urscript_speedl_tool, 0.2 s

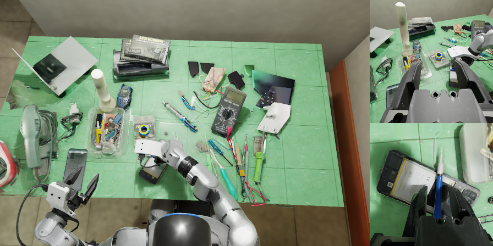R -98 1066 218, -39 92 4, 13 1 99, 33. L -269 815 117, 38 29 88, 93 -8 -37, 51. Camera 1091, 1 95 31, 100 -1 0

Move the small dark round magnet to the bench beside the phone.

speedl(in_tool([0.031, 0.002, -0.085, -0.03, -0.01, 0.02]), a=5) # right
rq_move(146) # right
speedl(in_tool([-0.004, 0.008, 0.010, -0.02, -0.02, 0.00]), a=5) # left
rq_move(164) # left
